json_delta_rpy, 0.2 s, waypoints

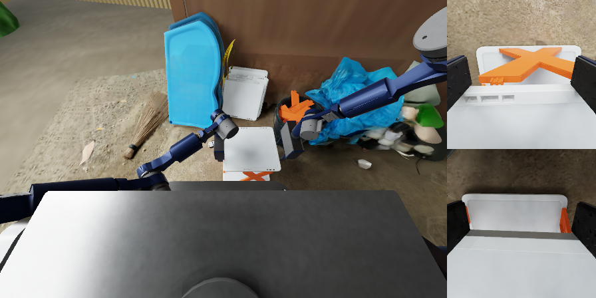R 475 -306 213, 5 1 -100, -100 0 -5, 86. L 472 15 213, 5 -1 -100, 100 0 5, 86. Base. Camera 119 -2 903, 47 0 -88, 0 -100 0

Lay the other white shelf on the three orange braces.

{"right": {"position": {"x": 0.5, "y": 4.2, "z": -2.7}, "rotation": {"roll": 0.5, "pitch": -0.4, "yaw": 0.5}}, "left": {"position": {"x": 0.5, "y": -3.1, "z": -2.4}, "rotation": {"roll": -0.5, "pitch": 0.1, "yaw": 0.3}}, "base": {"forward": -0.1, "left": 0.1, "turn_left": 0.0}}
